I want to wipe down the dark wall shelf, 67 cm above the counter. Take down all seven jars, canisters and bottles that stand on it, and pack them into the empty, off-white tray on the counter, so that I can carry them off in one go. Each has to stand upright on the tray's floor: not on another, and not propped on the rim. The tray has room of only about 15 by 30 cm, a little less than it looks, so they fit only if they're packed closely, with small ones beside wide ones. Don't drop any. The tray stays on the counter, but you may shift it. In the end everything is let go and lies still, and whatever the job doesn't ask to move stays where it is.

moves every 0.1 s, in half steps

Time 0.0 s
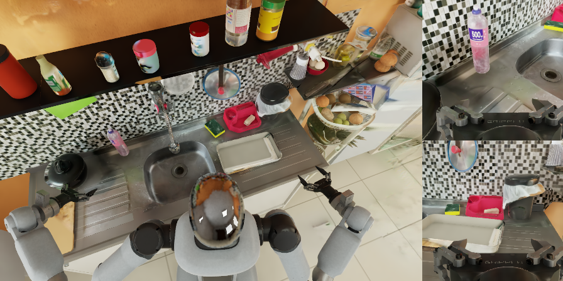C557 R607767378458529586590498544102e588779247 L348769362534559573590501457102e378737237

L523498508502504499500
L547494518502508499500
L566492525504510499492e500482492
L570490526507512498492e500476492
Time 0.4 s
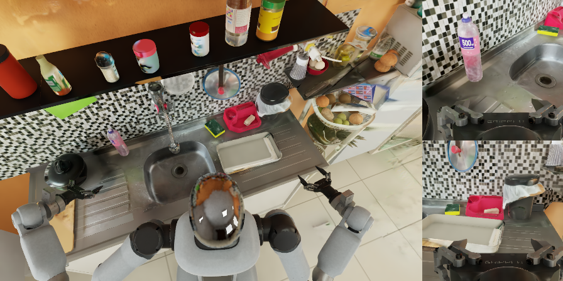C557 R607767378458529586590498544102e588779247 L357767366538556573588501453098e378736237

L573496522505514497490
L572496524505514497494
L574492527505516497492
L574490527507516498494e489488510
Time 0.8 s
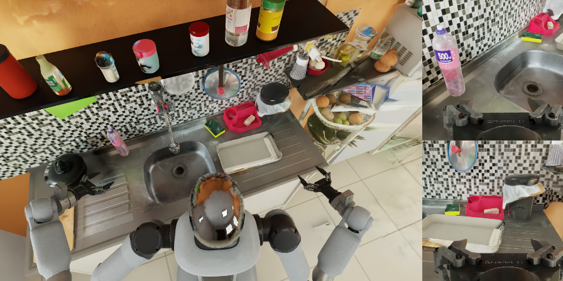C557 R607767378458529586590498544102e588779247 L371766370546553571583501445088e377735238

L572488526507516496492e487486511
L572492524505518495494
L572490526505520495492
L571488528505520495494
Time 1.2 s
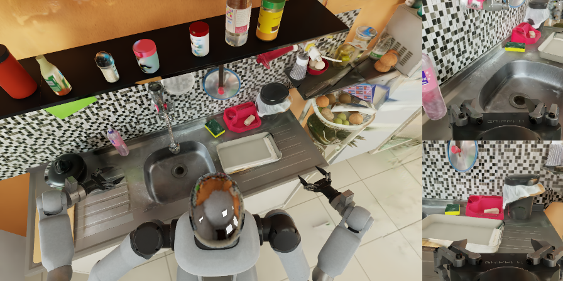C557 R607767378458529586590498544102e588779247 L385764375556548567576501435079e374734241

L569486528505520495492
L569486528505520495495
L569484528503520495500
L567482527503520495500
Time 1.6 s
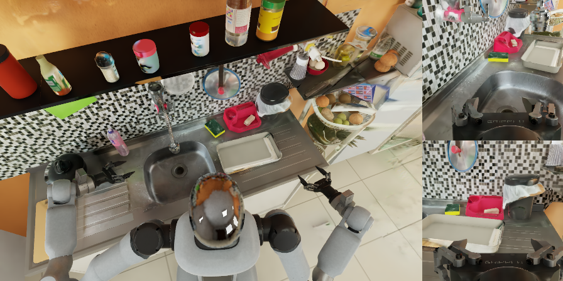C557 R607767378458529586590498544102e588779247 L398761381567544560566501425074e369733249

L565480529503522495500
L565480531501522494500e467472560
L560476532499522496500e465468565
L556476531497522497500
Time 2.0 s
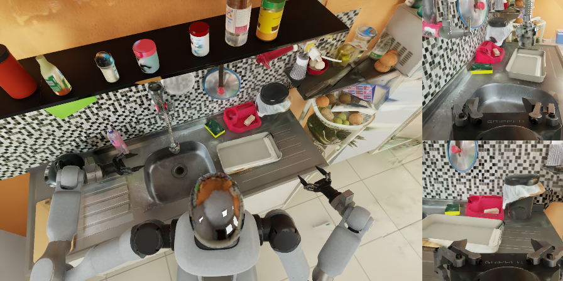C557 R607767378458529586590498544102e588779247 L411756387577541549554499416074e362728261

L554470532494520499500
L551466533492518500500
L550454537491520504500
L551444544488520507500
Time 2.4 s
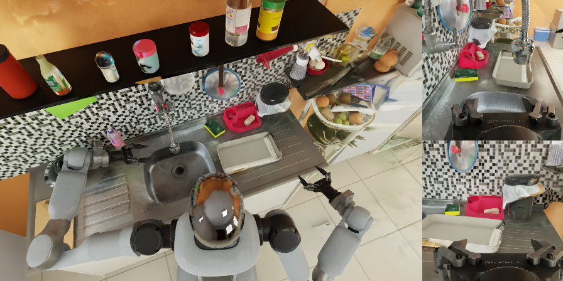C557 R607767378458529586590498544102e588779247 L422748394582545535542494409074e357720279

L549422551484518513500
L547410553481516518500
L533406541485508517500
L522416528488502516500
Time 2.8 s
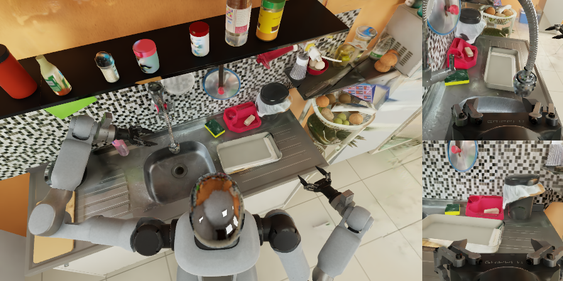C557 R607767378458529586590498544102e588779247 L431732402579558521535486407074e357709300

L511430513491496510500
L512436503497494505500
L505448487500492500500
L503454478502490499500
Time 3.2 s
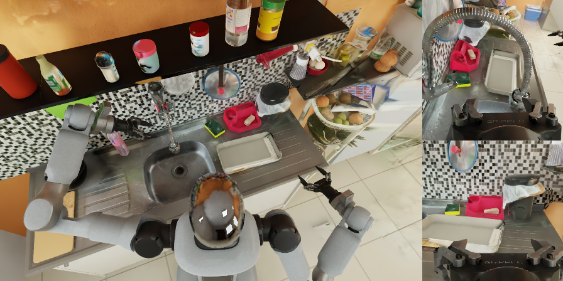C557 R607767378458529586590498544102e588779247 L433719402577560523539485409074e358700301

L502462467505490497500
L501464463505488495500
L498468460508488492500e504476419
L496470460508488492500
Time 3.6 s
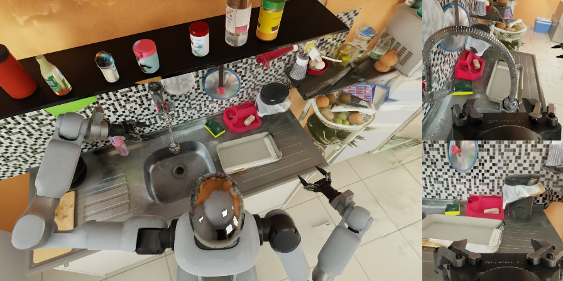C557 R607767378458529586590498544102e588779247 L432711395577554533547487412074e359694286

L490468456510486492500
L489462454511486490500e516492401
L477450445516480487500e542454364
L464442439517474488500
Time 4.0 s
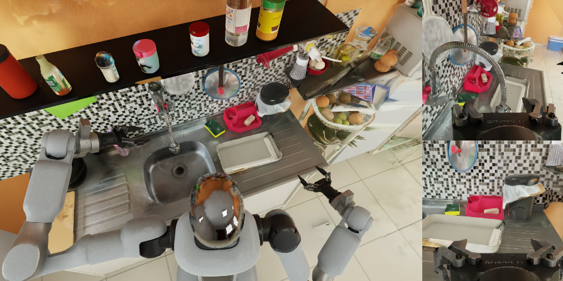C557 R607767378458529586590498544102e588779247 L428701386576544548557491418074e364691264

L452434435519470488500
L448426436519470488500e593464360
L440418444519472490500e598456380
L436420451514472493500
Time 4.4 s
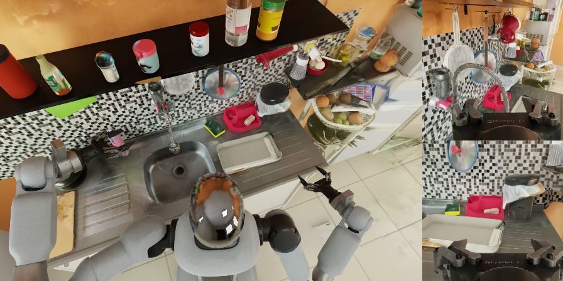C557 R607767378458529586590498544102e588779247 L417685374567530568572496431074e381684238

L433416456514472493500
L428412459514472495500e576472443
L424410467512474495500e579454458
L422410472511474497500
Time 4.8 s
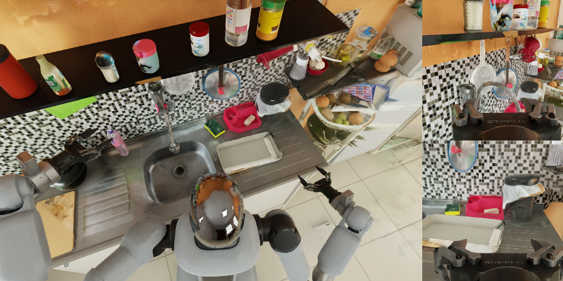C557 R607767378458529586590498544102e588779247 L403667366554521581583499445074e395679227

L421408476511474497500
L423404477511474497500e554456489
L421402485511474497500e556440499
L420406490509474498500
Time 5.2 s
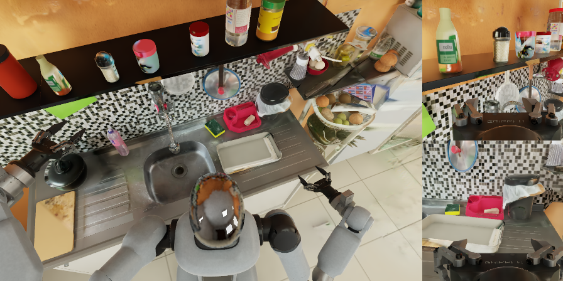C557 R607767378458529586590498544102e588779247 L388648362539514591592500460074e405671225

L421406503509476498500
L425402512509476498500e528440530
L441420529506480500500e528434536
L454440542504482501500
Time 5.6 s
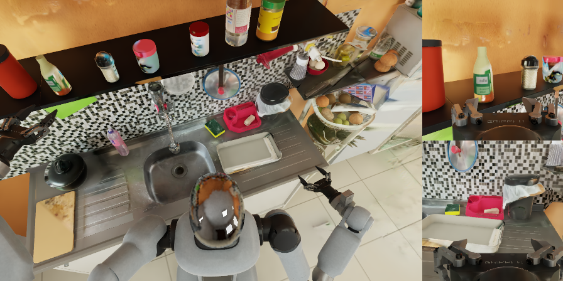C557 R607767378458529586590498544102e588779247 L375631366525508596597500475074e409661230

L478468540504490501500
L497486528
L501496521e517470521
L503498519e524466520
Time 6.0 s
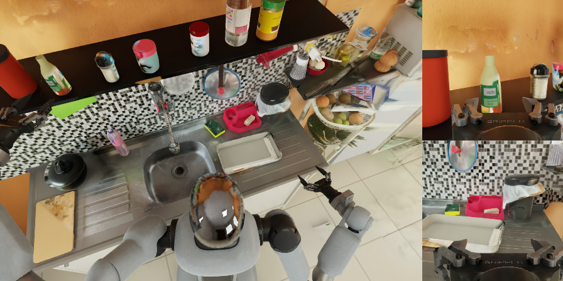C557 R607767378458529586590498544102e588779247 L373627372523507597597501477074e410656235

L498500516
L499498512
L499498512
L501496513e512484511
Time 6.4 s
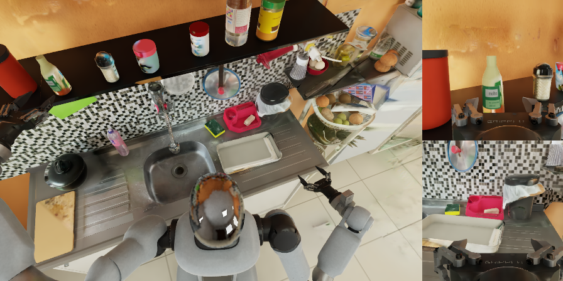C557 R607767378458529586590498544102e588779247 L373627375522507597597501478074e411654237

L501498513500498498500e514482512
L499500506
hold
hold
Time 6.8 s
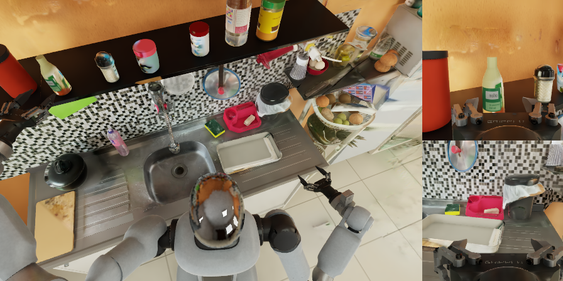C557 R607767378458529586590498544102e588779247 L373627376521507597598500478074e412652239

hold
L495502519
L492502539
L499502553
L507502555
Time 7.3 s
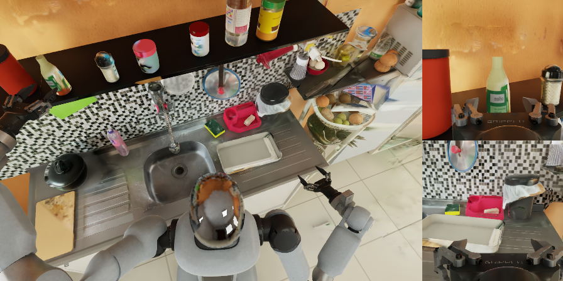C557 R607767378458529586590498544102e588779247 L372628383521507598598500479074e410649243

L513502557
L514504553
L510504533
L509502529
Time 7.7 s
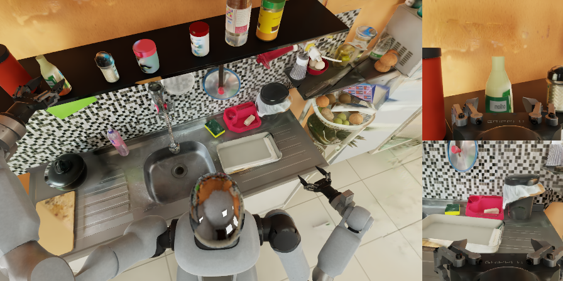C557 R607767378458529586590498544102e588779247 L374628392521507598598500479074e408647248

L507500531
L508502525
L503500511500502500460
L503498503500502500460
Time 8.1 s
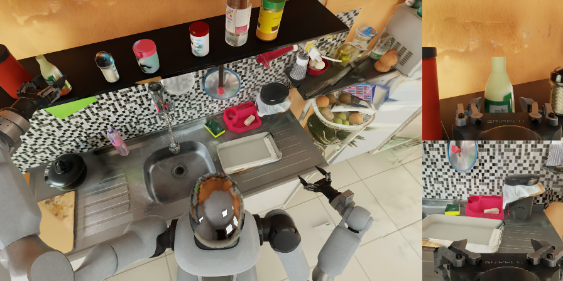C557 R607767378458529586590498544102e588779247 L375628396521507597598500479055e408646250

L502498500500500500465
L502498500500500500483
L502500500500500500483
L502500500500500500483
L502490500
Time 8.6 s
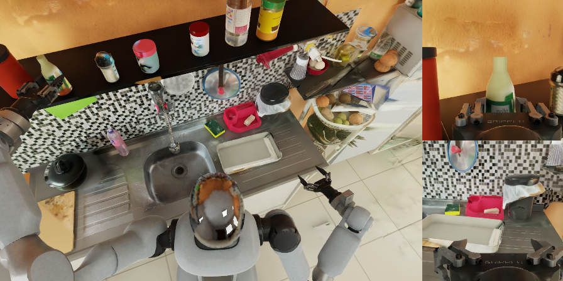C557 R607767378458529586590498544102e588779247 L375628396521507597598500479046e408646250

L502482500
L500470498
L500460498
L500470498
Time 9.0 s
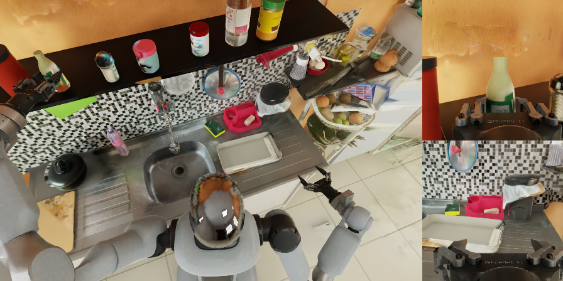C557 R607767378458529586590498544102e588779247 L375624396521508597598500479046e408645252

L500484498
L500494498
L500494498
L500494498
L500496498
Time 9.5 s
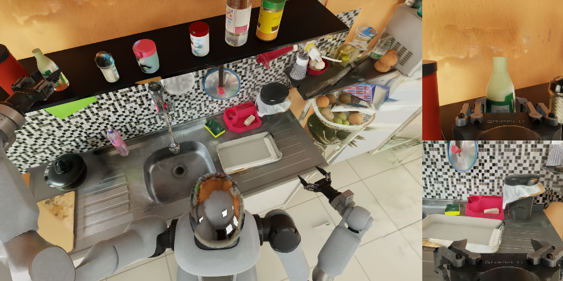C557 R607767378458529586590498544102e588779247 L375623396521508597598500479046e408645252

hold
hold
L504494476500502500490
L508490452
L519494441498504500490
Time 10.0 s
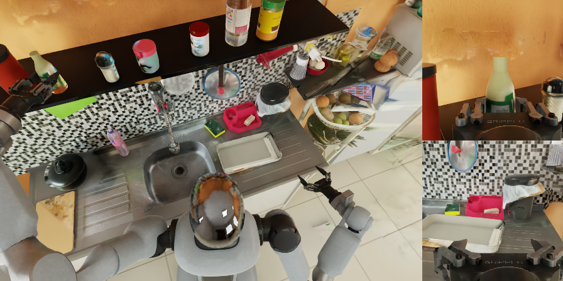C557 R607767378458529586590498544102e588779247 L377621390523507597597500477046e410646248

L535504443499508498490
L546514450499512498490
L549520452496512499490
L551526459496512499490e524510471
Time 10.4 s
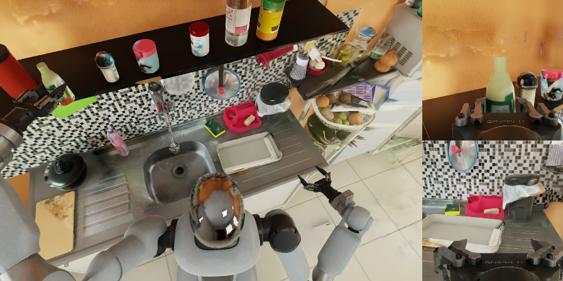C557 R607767378458529586590498544102e588779247 L386623379531508595595499469046e413649241

L553528462498512500490e524512471
L553536468496514499490
L555540470496514499490
L555544477496514499490
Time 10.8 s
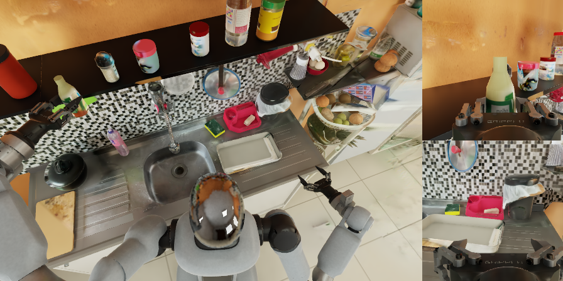C557 R607767378458529586590498544102e588779247 L398629373540509591592498460046e416653235

L555550479498516501490
L551554484498516501490
L551556486496516499490
L550560490496516499490
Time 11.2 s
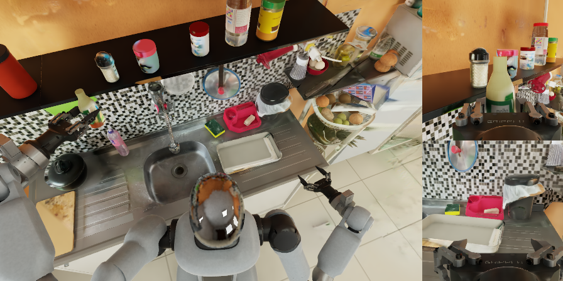C557 R607767378458529586590498544102e588779247 L408639369549511586587498450046e416657231

L548560491498516501490
L547562495498516501490
L546562497498518501490e467528492
L546564497496518499490e463530493
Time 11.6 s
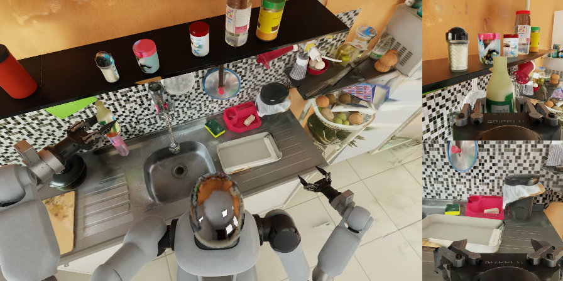C557 R607767378458529586590498544102e588779247 L417650368559513580581499441046e412661229

L548562498498516500490
L546564499498514501490
L543566500498514501490
L543564500498516501490
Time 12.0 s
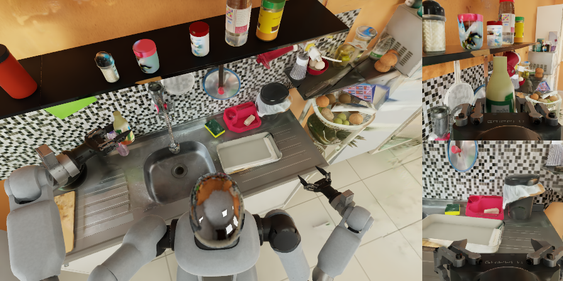C557 R607767378458529586590498544102e588779247 L426662367567514573574500433046e407665229

L543564500498516500490e464522505
L543564500500514500490e464522505
L545564503500514500490
L545564503498514500490
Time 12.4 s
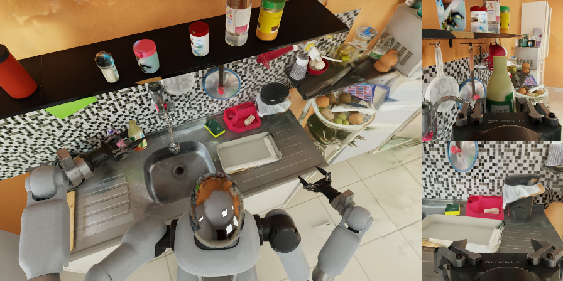C557 R607767378458529586590498544102e588779247 L435674368573514566567501426046e400668230

L545566503498514500490
L545566503498512500490
L545566503498512500490
L545564503498512500490
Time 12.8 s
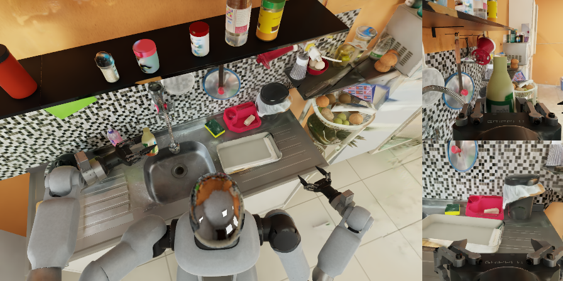C557 R607767378458529586590498544102e588779247 L443686369579514560561501420046e394669234

L545564503498512500490
L545564503498512500490
L547564503499512498490
L547562501499512498490
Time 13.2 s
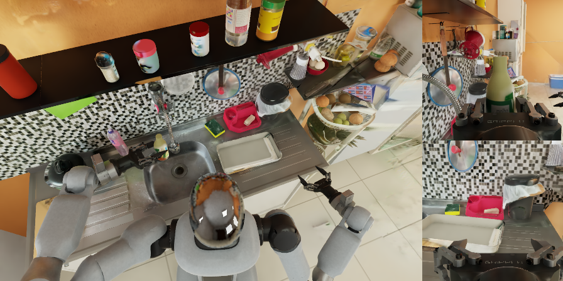C557 R607767378458529586590498544102e588779247 L451698370583514554554501416046e387670240

L547562501499512498490
L547562503500510498490
L547562501499510498490
L549560500499510498490
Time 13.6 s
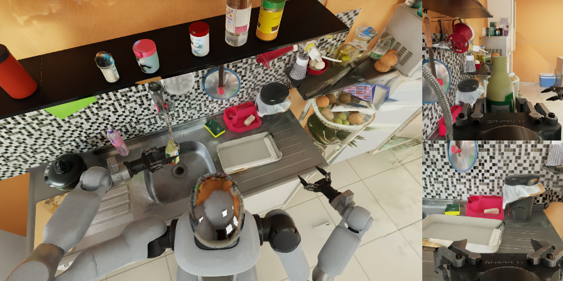C557 R607767378458529586590498544102e588779247 L460710371587513548548501413046e379672250

L549558504499508498490
L549558504499508498490
L549558502499508498490
L550556504499506498490
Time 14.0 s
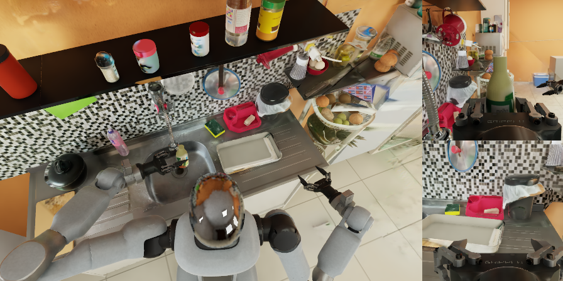C557 R607767378458529586590498544102e588779247 L469721373589512545545501411046e371676261

L550556504499506498490
L550554504
L549554508501504496490
L549552508
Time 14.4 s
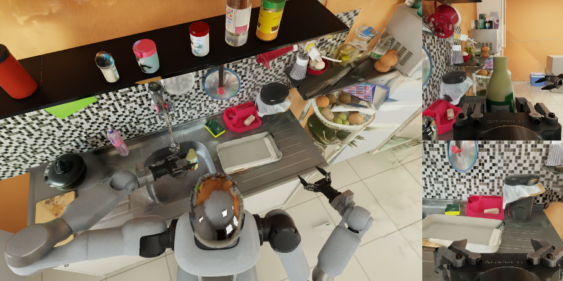C557 R607767378458529586590498544102e588779247 L478733375590511543543501410046e362687274

L549552510
L548550514499500498490
L548550516499498498490
L545550519500496500490
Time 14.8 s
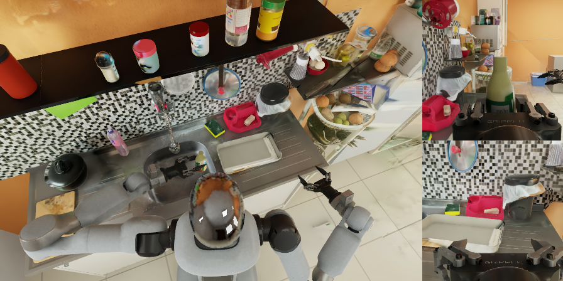C557 R607767378458529586590498544102e588779247 L487744379589511544544500410046e357705286

L544548521500494500490
L543546527498492500490
L542546529498490500490
L541546533498488500490
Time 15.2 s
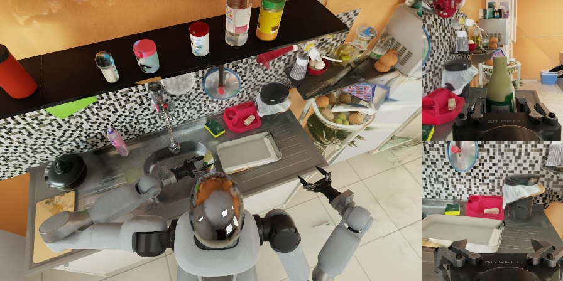C557 R607767378458529586590498544102e588779247 L495754385586512550550500414046e357727295

L541546535498486501490
L538544538498484501490e534618529
L537540540500484502490e541616527
L534536546500484502490
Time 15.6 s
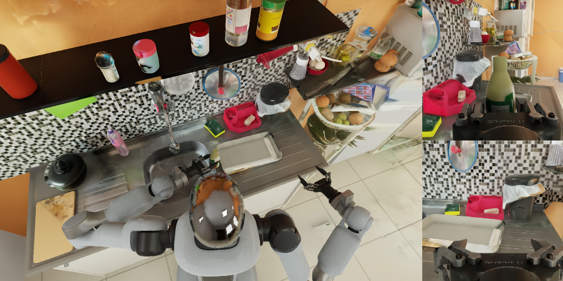C557 R607767378458529586590498544102e588779247 L502764394579515559560500420046e364749301

L533536548497482503490
L533534551497482503490
L533532549498484501490
L530534555498484501490
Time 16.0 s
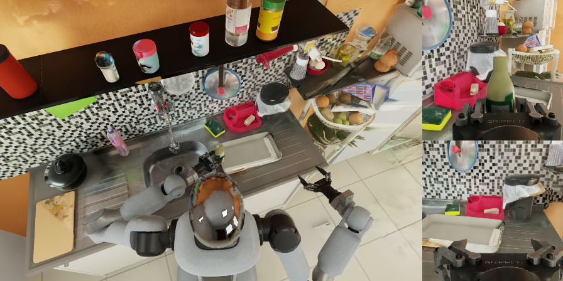C557 R607767378458529586590498544102e588779247 L507771405570519569570500428046e374765308

L528534554497484503490e565572529
L524530551499486504490e562560526
L522522545500488502490
L518520535500490502490
